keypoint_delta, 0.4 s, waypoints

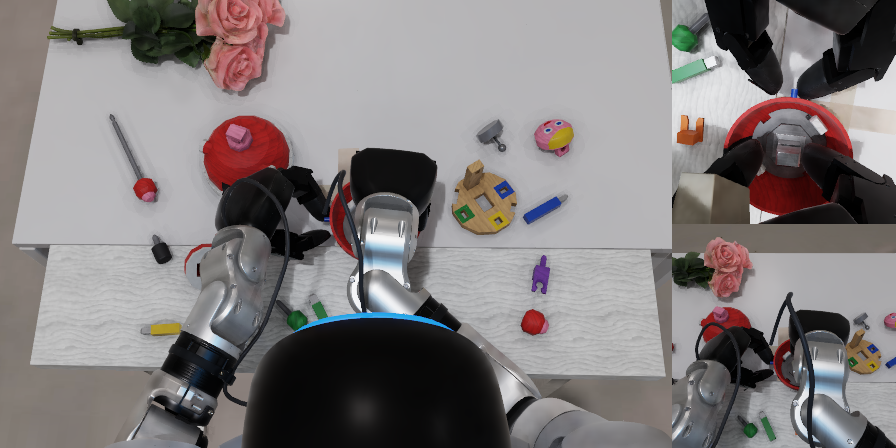R -12 784 303, -17 98 -5, -11 3 99, 28, tips -9 59 127, -14 95 124, -48 36 55. L -65 805 301, 72 69 -3, 3 1 100, 12, tips 16 76 121, 16 93 127, 51 47 52. Camera 845, -6 93 35, 100 6 0

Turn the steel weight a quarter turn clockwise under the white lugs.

R518477504510501490495500503t500500500i500500500 L499502522502500479491499471t500500500i500500500
